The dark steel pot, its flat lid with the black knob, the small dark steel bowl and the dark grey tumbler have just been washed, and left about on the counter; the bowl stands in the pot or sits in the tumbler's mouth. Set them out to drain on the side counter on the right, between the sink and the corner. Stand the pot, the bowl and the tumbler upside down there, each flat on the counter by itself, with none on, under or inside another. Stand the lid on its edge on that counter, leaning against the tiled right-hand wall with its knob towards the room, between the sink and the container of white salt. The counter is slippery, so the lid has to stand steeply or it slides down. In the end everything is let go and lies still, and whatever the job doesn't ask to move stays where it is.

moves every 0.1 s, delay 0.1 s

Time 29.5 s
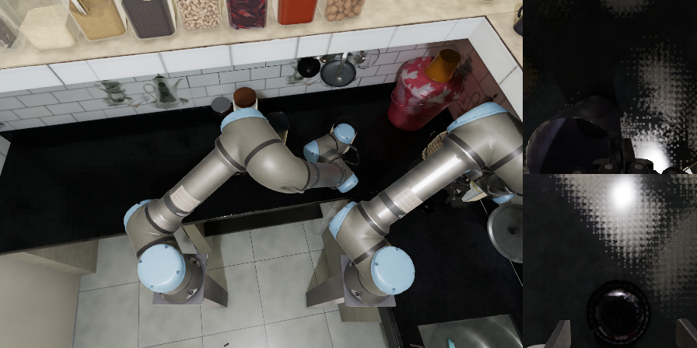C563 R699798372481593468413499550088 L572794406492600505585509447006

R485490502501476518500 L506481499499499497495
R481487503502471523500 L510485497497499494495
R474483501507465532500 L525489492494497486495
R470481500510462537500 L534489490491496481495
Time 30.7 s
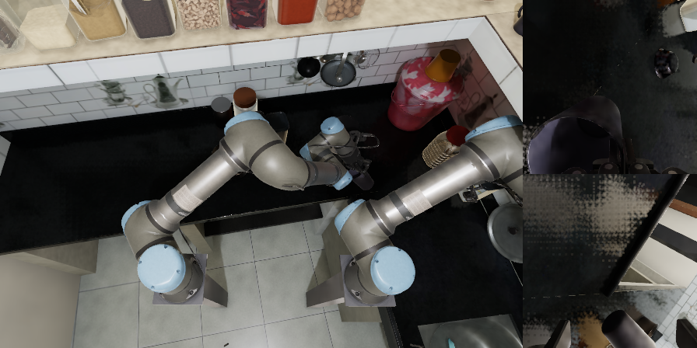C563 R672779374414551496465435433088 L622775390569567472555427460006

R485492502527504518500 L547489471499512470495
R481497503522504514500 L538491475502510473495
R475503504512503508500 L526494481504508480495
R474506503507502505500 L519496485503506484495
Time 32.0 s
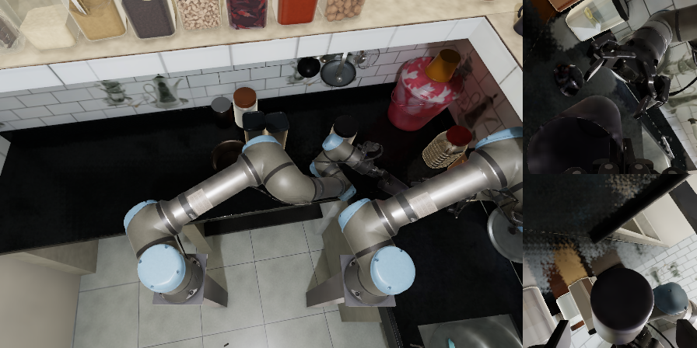C563 R661779375406531514472452417088 L640770379585534460512413451006

R477508504
R479507503500500501500
R481505502
R485504502
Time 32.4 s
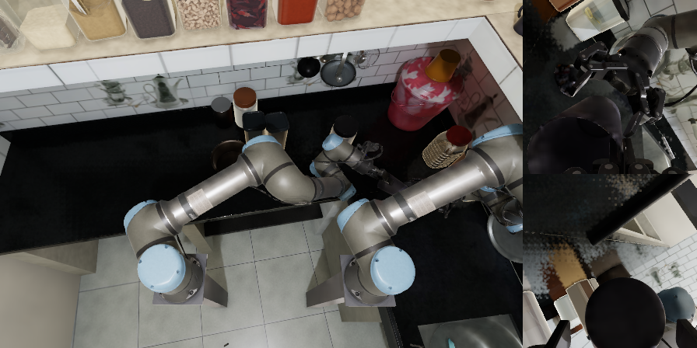C563 R653782376406530514472452417088 L640770379585535460513413452006

R485504502
R493502502500501500460
R498500501500501500460
R501499500500500500460
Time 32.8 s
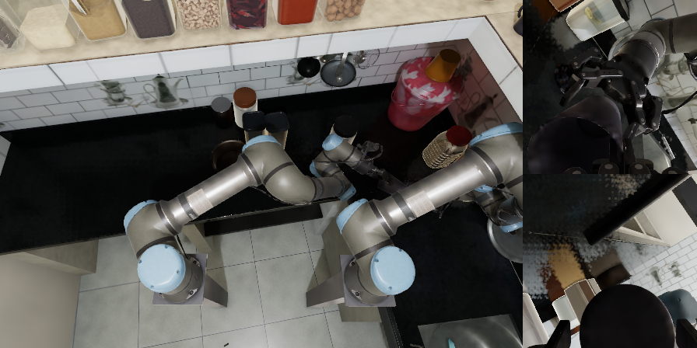C563 R649783377406530514472452417080 L640770379585535460513413452006

R500499500500500500460
R500499500500500500460
R500500500500500501460
R500500500500500501460
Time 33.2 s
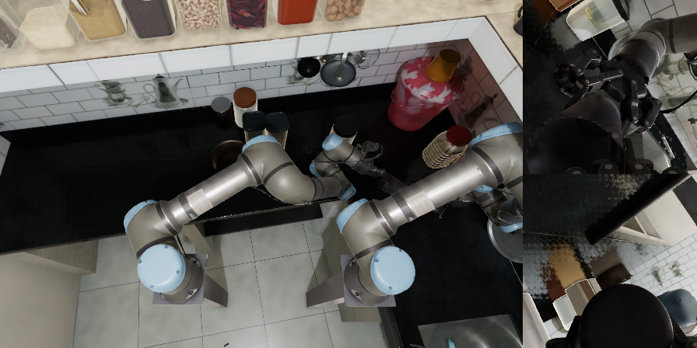C563 R649783377406530514472452417067 L640770379585534460512413452006

L500500500500500500520
L499500500500500500520
L498500500500500500520
L498500501500500500507
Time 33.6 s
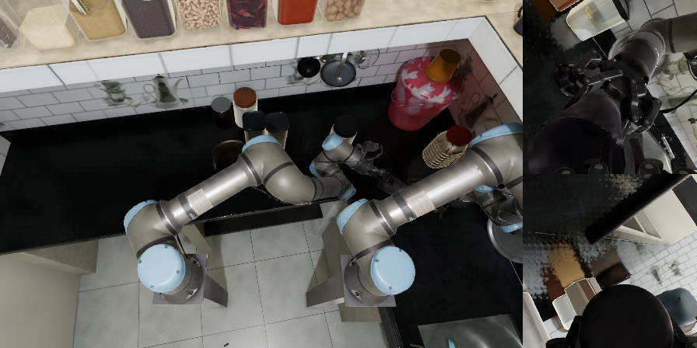C563 R649783377405529514472452417067 L640771379585535460513413452022

R507503497 L489494506
R514506493 L480490510
R526507487493498496490 L468489514493494507500
R533506482486497493490 L463491514487488515500
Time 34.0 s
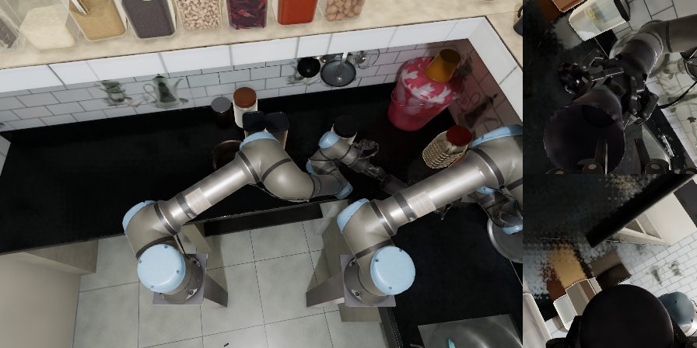C563 R652784375406530514472452417067 L634769381585535460514413453026

R546501476470497485490 L454496513478477525500
R555496471461499479490 L449500511474471531500
R563491468453503473490 L441503509473463533500
R565490467453507471490 L436504508475461533500
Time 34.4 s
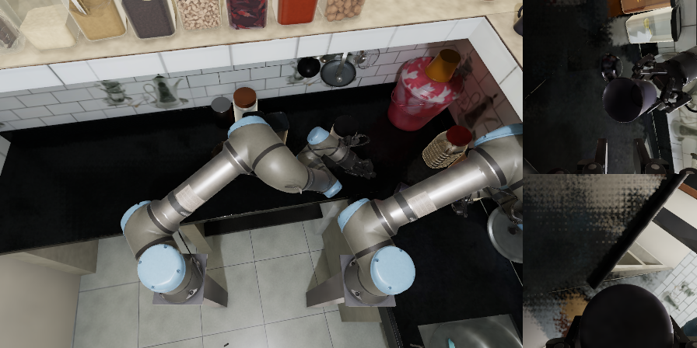C563 R669785366413550496462430439067 L617769386581553473551415486026

R566489467454512469490 L431505507479459531505
R565490468456514467490 L429505506482459529505
R563492470459518465490 L427505505487460525506
R561494472461520463490 L426504504489460522500
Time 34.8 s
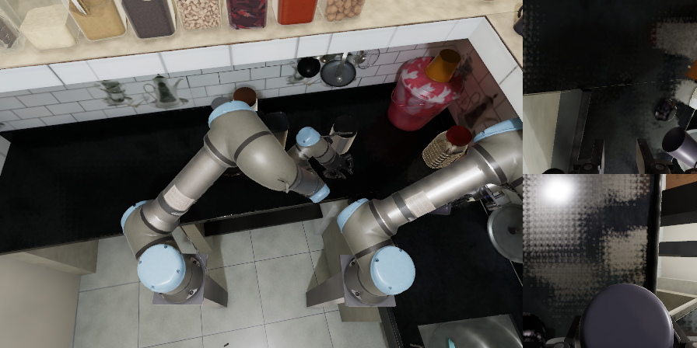C563 R693781354435571472428431491067 L592771388563577494573444539031

R554499476466523463490 L427503504492461519500
R548503479469523464490 L427502504494462518500
R536509485476521469490 L427502505497464516500
R526513489480517474490 L426502505499465514500
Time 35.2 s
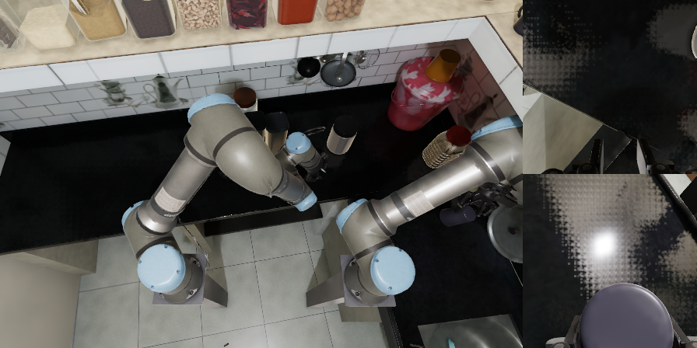C563 R712781345459579453410475536067 L564772390540591512555466577032

R514523494489510484490 L427502505501466512500
R507531497494506491490 L427502505501467511500
R502530499498502497490 L427501506502467510505
R501522500 L426502507503467509505
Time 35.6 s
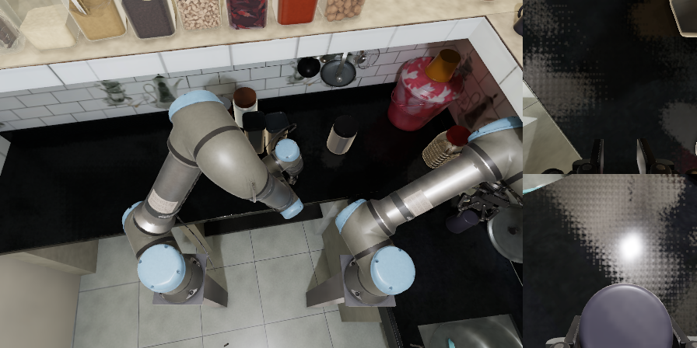C563 R717791343469579447414500550067 L534773392514596526517472594032

R501514500 L426503508505467507500
R500512500 L427505509505467506500
R500507500 L428508511505466505500
R500503500 L430511512504465504500
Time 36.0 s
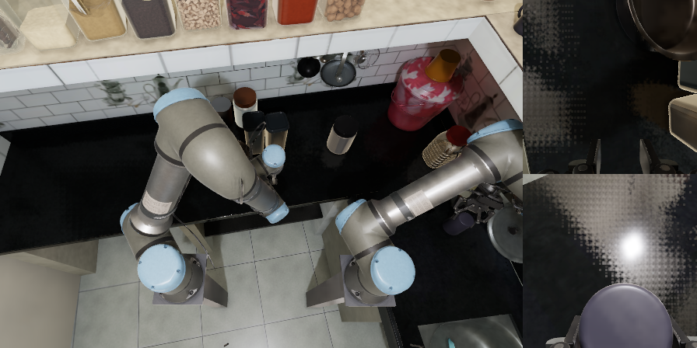C563 R717795343469579446413500550067 L510775395496594533485467593037

L438515511504469502500
L447517510503474502500
L464518508503484501500
L475518507502490501500
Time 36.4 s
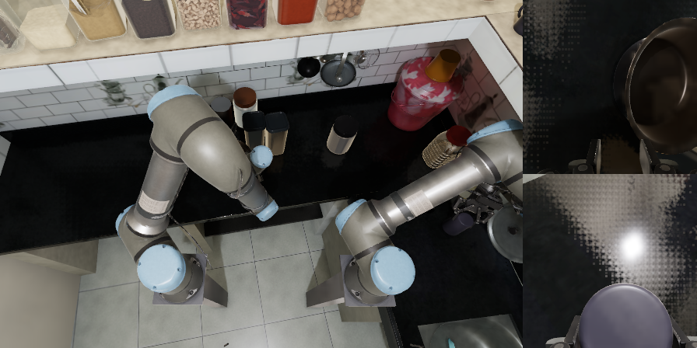C563 R717796342469579446413500550067 L487781399479592532451462578037

L490512504501496500500
L495505502
hold
hold
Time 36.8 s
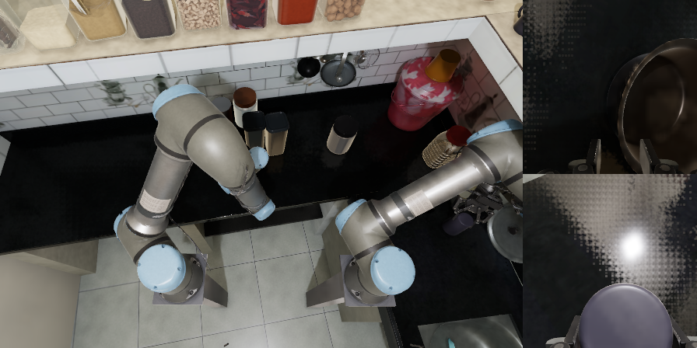C563 R717796343469579446413500550067 L484784400478592532449461576037

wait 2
R500500500500500500521 L496509504
R500499500500500500521 L491517507
R502489502500500500521 L489527510
R503479505500500500516 L491529510
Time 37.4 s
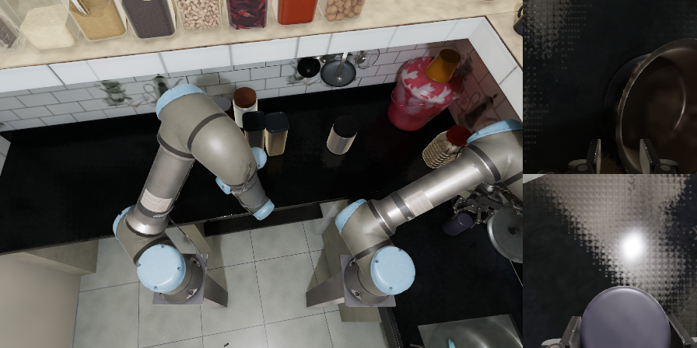C563 R717796343469578446413500550078 L482787401478592532448461576037

R505464508 L493529510
R506456510 L493525508
R505456508 L495519506
R502461506 L496516505
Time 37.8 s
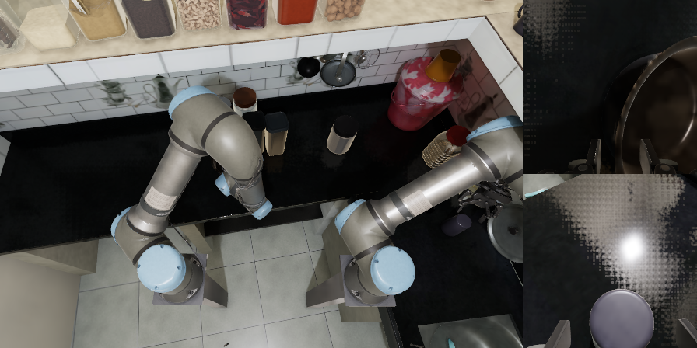C563 R719784345469578446413500550088 L479797405478592532448461576037

R501475502 L498508503500500500464
R502484501 L499503501500500500464
R502494500 L500499499500500500466
R501496500 L500500499500500500483
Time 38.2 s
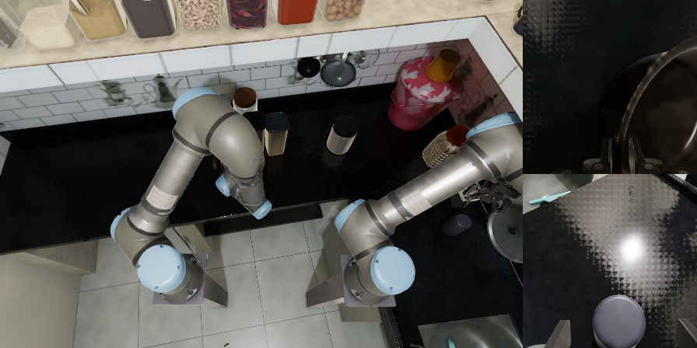C563 R719776346469578446413500550088 L478800406478592532448461576016

R501498500 L500500499500500500487
R501498500 L500500500500500500487
L500500500500500500487
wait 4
L499494496
L497489492
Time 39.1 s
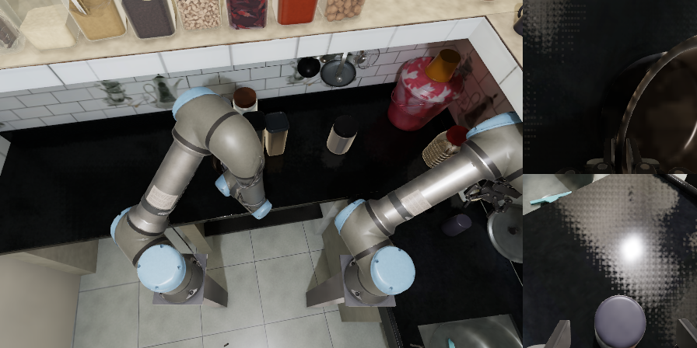C563 R719775346469579446413500550088 L478799406478592532448461576014

L495481485
L494477481501499499490
L506471478505493493490
L518467479509487487490
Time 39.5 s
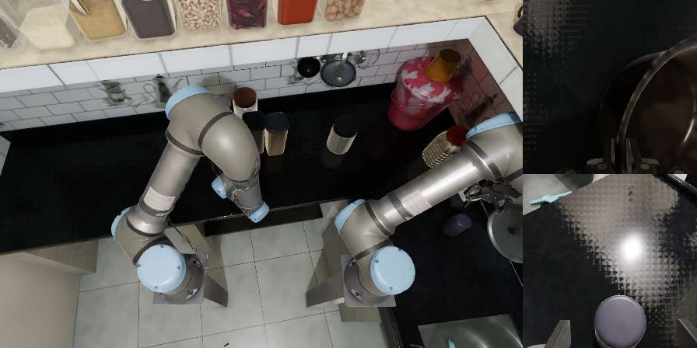C563 R719775346469579446413500550088 L477791399479592533446461574014

L540467482511482478490
L551469484510481473490
L565475489507485470490
L570479491504489470490
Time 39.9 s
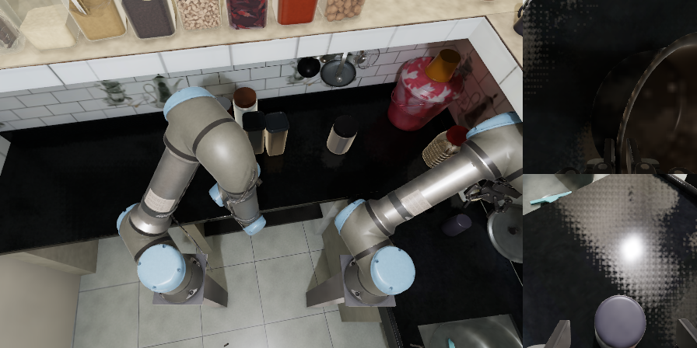C563 R719775346469579446413500550088 L491781393496591541423471557013

L574482494502494471490
L575484495501496472490
L575485496500498473490
L575486497500498473490
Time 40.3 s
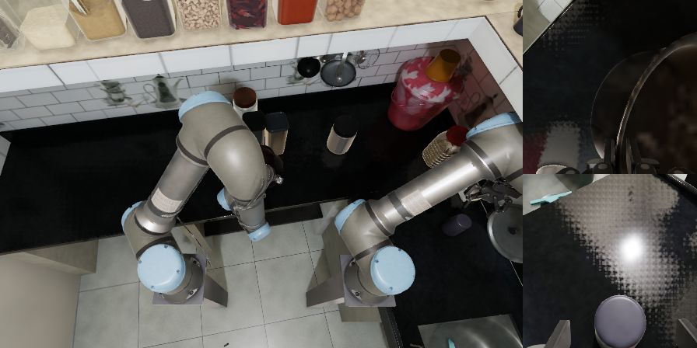C563 R719775346469579446413500550088 L522774391529585545413504549013

L574487496499499473490
L574488496499500473490
L575488495498501472490
L575488494497502472490
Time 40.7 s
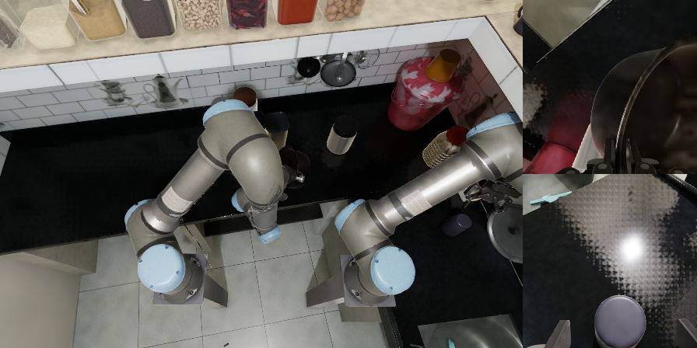C563 R719775346469579446413500550088 L549769389556570544420534549013

L575489491496503471490
L574489490496504471490
L574489487495505470490
L573488485494505470490
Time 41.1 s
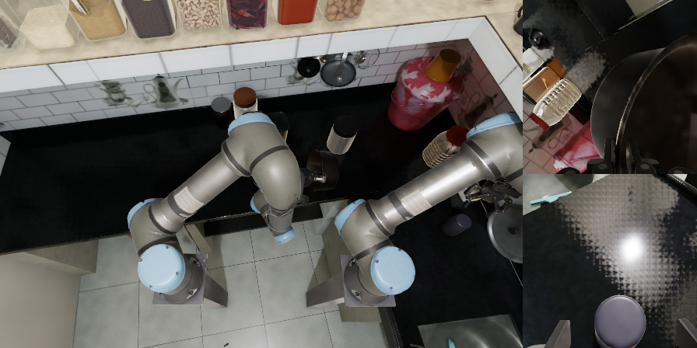C563 R719775346469579446413500550088 L573765386578550538437560549013

L572489480493507469490
L570489478492508469490
L567490471490511468490
L565492464487512468490
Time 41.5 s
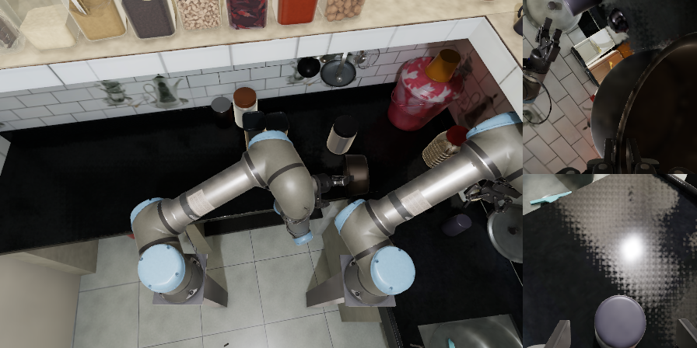C563 R719775346469579446413500550088 L602760378596514525475585546013

L559497455481512471490
L556500451476512475490
L547506452474512482490
L542509457474511486490
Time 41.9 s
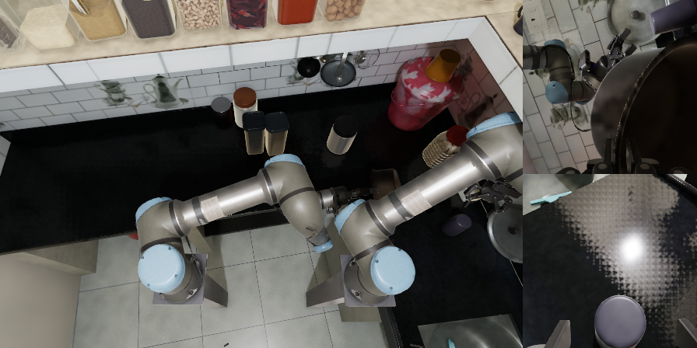C563 R719775346469579446413500550088 L621759363599488512508596525013

L527518470481507491490
L518524480488504494490
L506529492496501498490
L502529496
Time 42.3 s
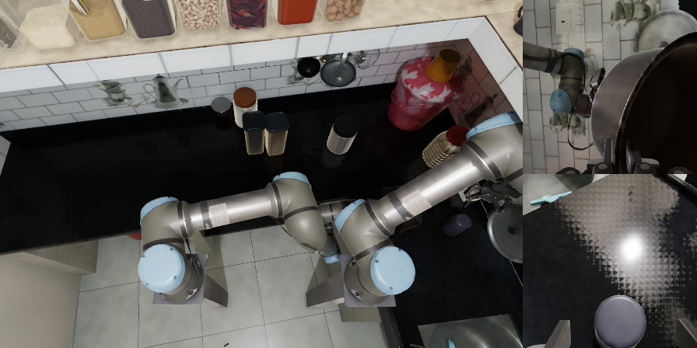C563 R719775346469579446413500550088 L631767352598479507521598502013

L499523500
L500516501
L500510501
L500510501
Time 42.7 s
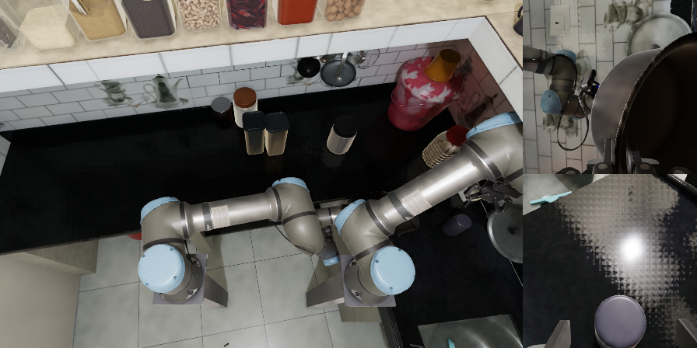C563 R719775346469579446413500550088 L631774352598479507521598502013

L499507501
L500504501
L500502501500500500514
L500502500500500500505
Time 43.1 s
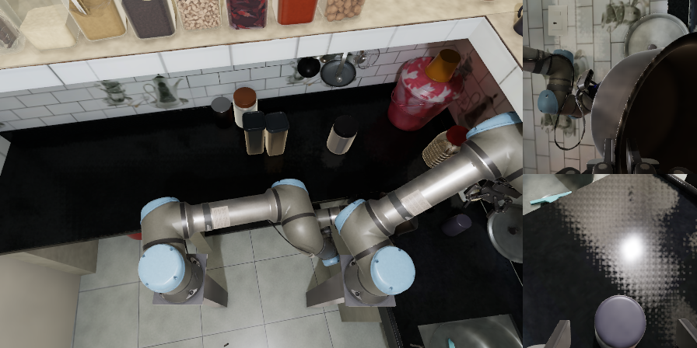C563 R719775346469579446413500550088 L631776352598479507521598502013

L500502500500500500505
L500502500500500500495
L493501500500500499504
L486500499
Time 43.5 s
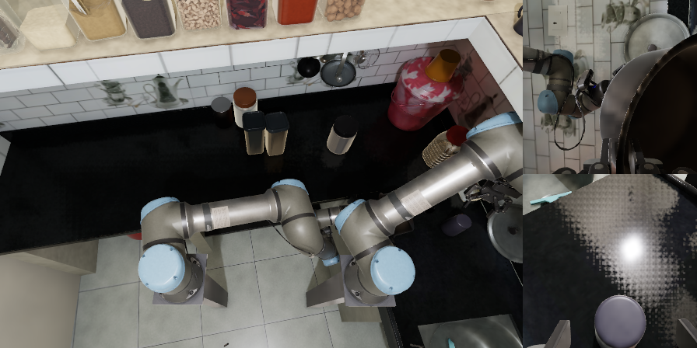C563 R719775346469579446413500550088 L631776352598479507521598502018

L478505499500500498511
L477509499500500498506
L473515499500500497523
L471520499500500497518
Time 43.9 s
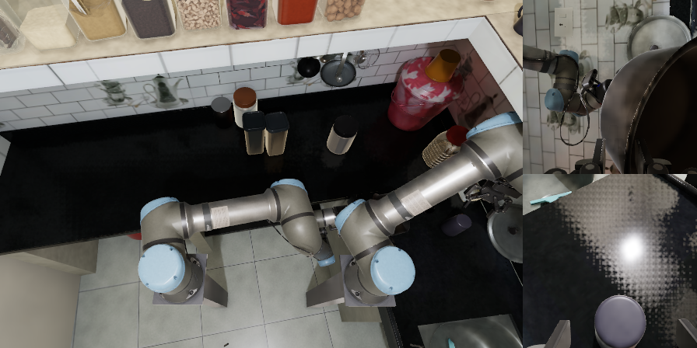C563 R719775346469579446413500550088 L624777352597477507523597502029

L471523499500500496540
L474526499500500497530
L481529499500500498540
L486533500500500500528
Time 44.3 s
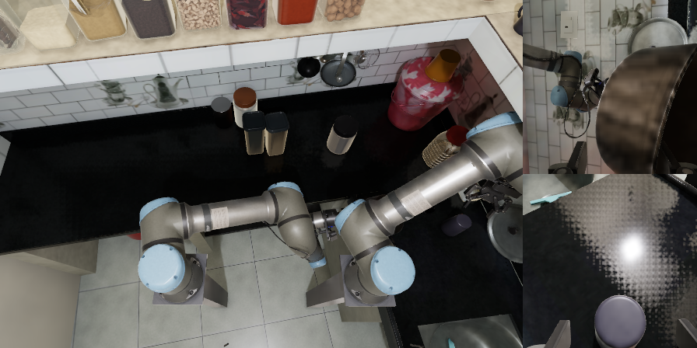C563 R719775346469579446413500550088 L614786351596473507527596502066

L491534500500500500515
L492535500
L486526499
L477519499
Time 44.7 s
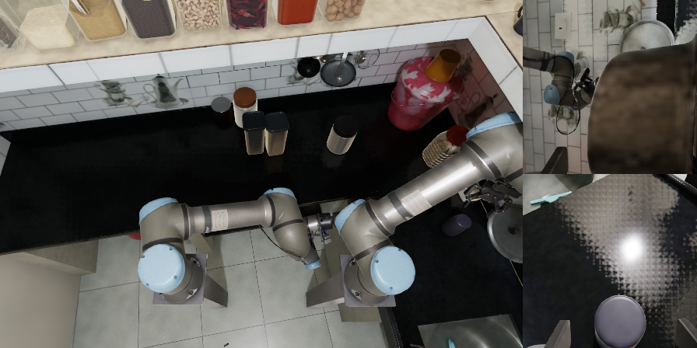C563 R719775346469579446413500550088 L611797351596472507528596502088

L469508498500500500495
L466504498500500501495
L472500499500500504476
L480498500499500507481
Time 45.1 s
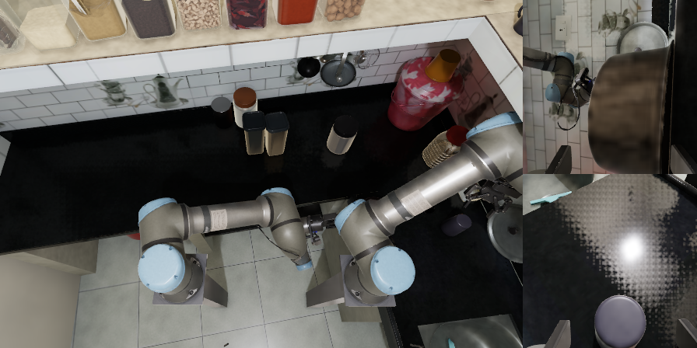C563 R719775346469579446413500550088 L600801350596473507527596502082

L490498500499500511462
L494499500499500513478
L499498501500500515462
L501498501499500515479
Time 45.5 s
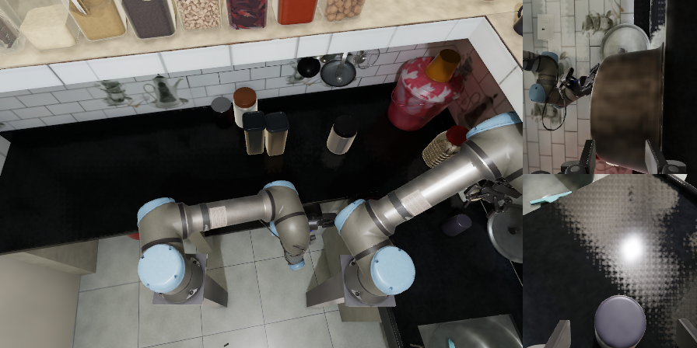C563 R719775346469579446413500550088 L596800350599489507511599500041

L502497501499500514469
L502497500499500512485
L501498500500500507488
L500499500500500503500
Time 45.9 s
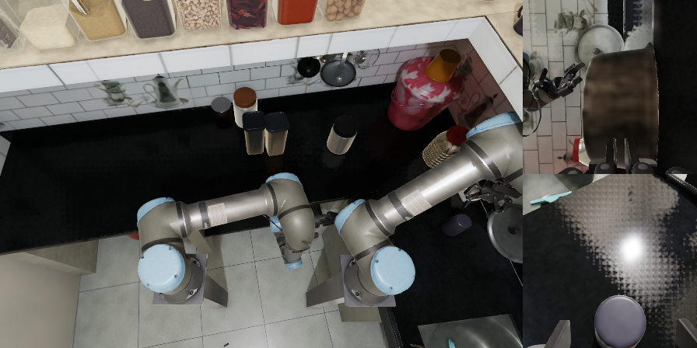C563 R719775346469579446413500550088 L596799350600504507496600499010

hold
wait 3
L507500501
L514500501
L519500501
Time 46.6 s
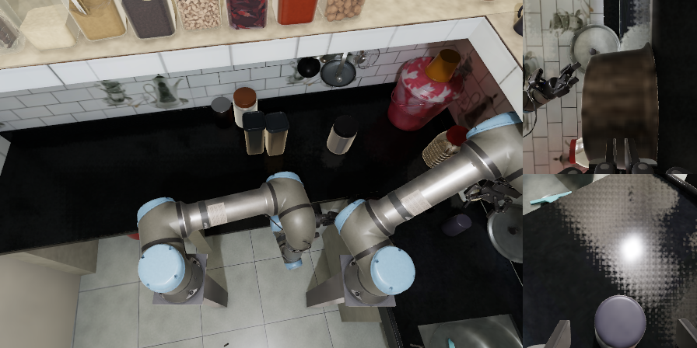C563 R719775346469579446413500550088 L598800350600505507495600499011

L519500501
L518500501
L518501501
L519501501
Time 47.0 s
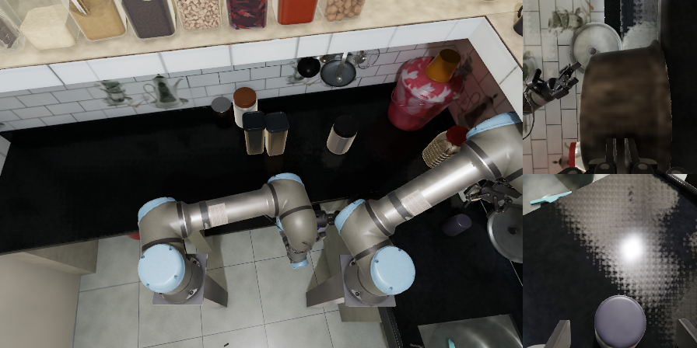C563 R719775346469579446413500550088 L604799351600505507495600499011

L520502501
L523501501
L524502501
L526501502
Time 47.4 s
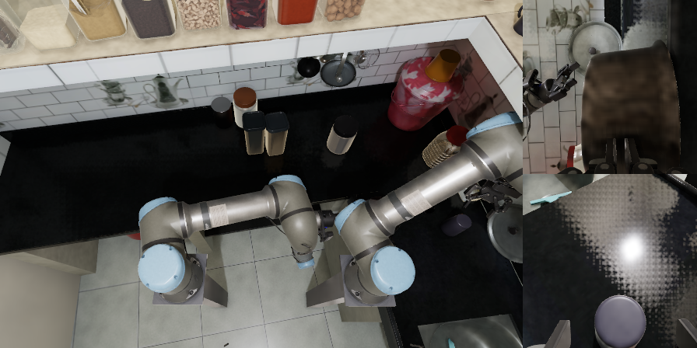C563 R719775346469579446413500550088 L613799351600505507495600500011

L525502502
L525502502
L525502501
L523502501
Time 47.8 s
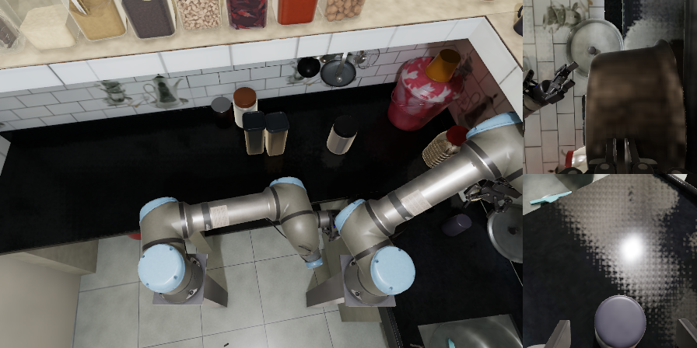C563 R719775346469579446413500550088 L623799352600505507495600500011

L521501501
L516501501
L513501500
L507502500
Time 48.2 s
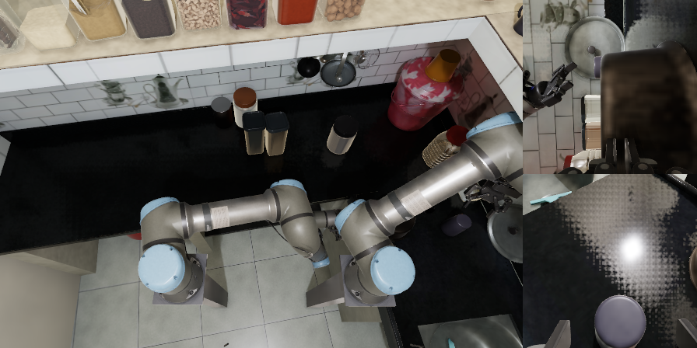C563 R719775346469579446413500550088 L629799352600505507495600500011

L503502500
hold
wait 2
L491499499
L483497499
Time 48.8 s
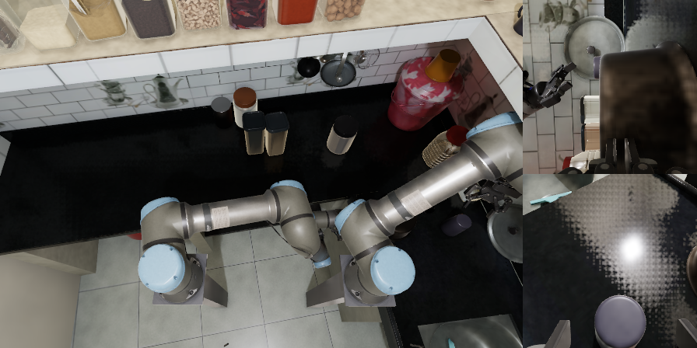C563 R719775346469579446413500550088 L630799352600505507495600499011

L470490498500500500526
L465484498500500500526
L460479497500500500540
L461477497500500500540
